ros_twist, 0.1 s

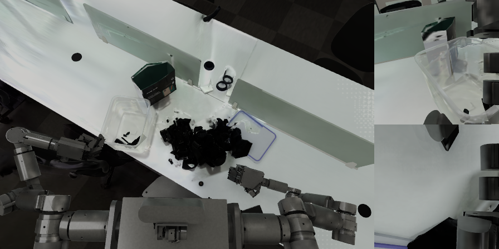R 235 -328 40, 23 10 -97, -66 -72 -23, 33, tips -60 -69 135, -66 -108 131, -42 -126 131, -6 -90 63. L 367 434 275, 78 1 -62, 2 -100 1, 45, tips -58 83 128, -64 133 124, -41 159 128, -11 105 32. Camera 46 -25 1348, 35 -1 -94, 2 -100 1

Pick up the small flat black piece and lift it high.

right_twist: {linear: {x: 0.003, y: -0.002, z: -0.013}, angular: {x: 0.00, y: 0.00, z: 0.00}}
right_gripper: {position: 0.034}
right_thumb: {thumb_x: 0.000, thumb_y: 0.000, thumb_z: 0.000}
right_index: {index_x: 0.000, index_y: 0.000, index_z: 0.000}
right_middle: {middle_x: 0.000, middle_y: 0.000, middle_z: 0.000}
right_ring: {ring_x: 0.000, ring_y: 0.000, ring_z: 0.000}
left_twist: {linear: {x: 0.000, y: 0.000, z: 0.000}, angular: {x: 0.00, y: 0.00, z: 0.00}}
left_gripper: {position: 0.045}
left_thumb: {thumb_x: 0.000, thumb_y: 0.000, thumb_z: 0.000}
left_index: {index_x: 0.000, index_y: 0.000, index_z: 0.000}
left_middle: {middle_x: 0.000, middle_y: 0.000, middle_z: 0.000}
left_ring: {ring_x: 0.000, ring_y: 0.000, ring_z: 0.000}
